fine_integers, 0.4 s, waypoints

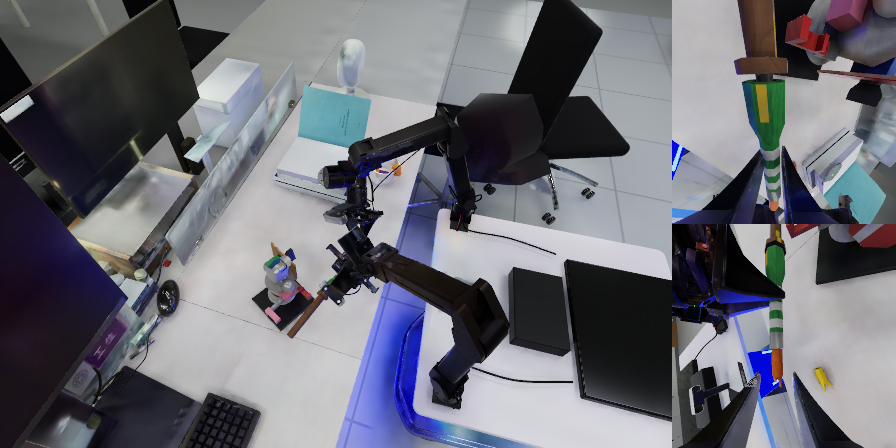R 299 -9 150, -21 60 -77, 79 -37 -50, 35. L 323 101 119, 45 -23 -86, 81 -31 50, 18. Camera 201 627 1023, 16 -60 -79, -97 -26 0
29925,-884,14998,-21543,-11876,-1463,3531,32299,10111,11850,22022,14899,3434,1791

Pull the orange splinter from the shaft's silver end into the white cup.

28806,1585,11509,-21297,-12151,-1567,3582,32296,10116,11842,22022,14878,3427,0
